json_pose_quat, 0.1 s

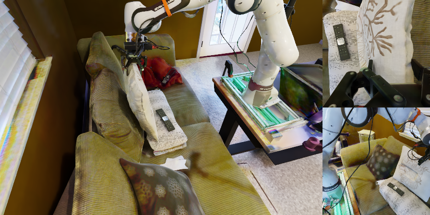R 692 -184 502, 13 31 -94, 99 1 14, 71. Camera 756 655 1065, -18 -69 -70, -97 25 0
{"arm": {"position": [0.692, -0.184, 0.502], "rotation": [0.061, -0.686, -0.708, -0.156], "gripper": 0.071}}

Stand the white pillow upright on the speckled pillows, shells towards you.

{"arm": {"position": [0.710, -0.187, 0.495], "rotation": [0.088, -0.690, -0.705, -0.139], "gripper": 0.033}}
